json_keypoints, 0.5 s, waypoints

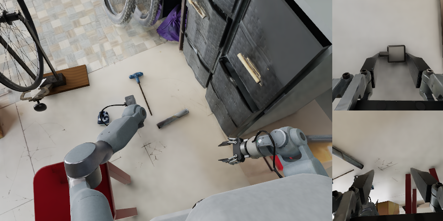R 256 -183 242, 16 52 -84, -96 29 -1, 59. L 608 149 14, 42 3 -91, 9 -100 0, 40. Camera 114 81 1194, 37 -8 -93, -21 -98 0
{"right": {"points": [236.4, -245.4, 342.5, 293.9, -194.5, 242.1, 217.9, -171.4, 241.7]}, "left": {"points": [557.3, 144.8, 122.7, 610.4, 118.8, 14.0, 605.0, 178.8, 13.8]}}

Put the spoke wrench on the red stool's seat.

{"right": {"points": [236.3, -245.2, 342.6, 294.0, -194.5, 242.2, 217.8, -171.4, 241.6]}, "left": {"points": [567.7, 132.1, 214.1, 617.9, 127.1, 104.8, 620.4, 146.8, 106.8]}}
